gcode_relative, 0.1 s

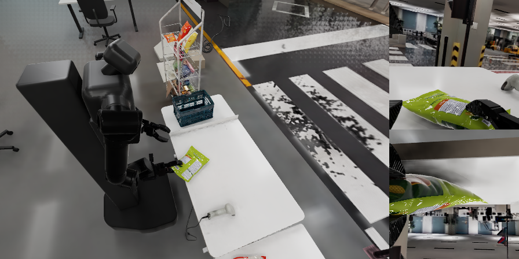R 226 -119 44, 99 -2 -16, 16 0 99, 47. L 204 48 170, 78 -59 -21, -27 -1 -96, 81. Camera 103 -732 1139, 22 61 -76, 94 -34 0

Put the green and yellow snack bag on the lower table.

T1 G91 G1 X-0.2 Y-2.3 Z11.9 A0.0 B0.0 C0.0 S41.0
